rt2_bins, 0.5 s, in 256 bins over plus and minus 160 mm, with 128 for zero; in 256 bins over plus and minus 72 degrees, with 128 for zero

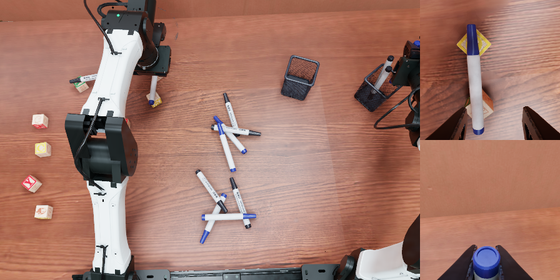R 474 -404 229, 94 -11 -33, -12 -99 0, 14. L 516 181 112, 19 -6 -98, -14 -99 3, 41. Camera 29 32 896, 35 2 -94, -3 -100 -3

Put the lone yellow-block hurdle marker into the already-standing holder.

0 130 128 104 128 128 128 234 134 137 108 131 130 130 150
